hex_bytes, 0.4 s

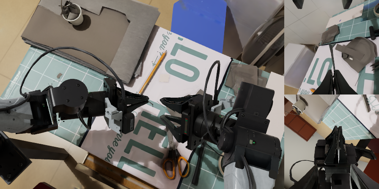R 53 631 117, -73 54 41, 0 61 -80, 39. L 1 692 151, 95 29 15, -5 58 -81, 5. Camera 826, 0 97 23, 100 0 0

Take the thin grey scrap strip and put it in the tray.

8007FE7FE7F77EF8099B680C7FB80480880B808F7C
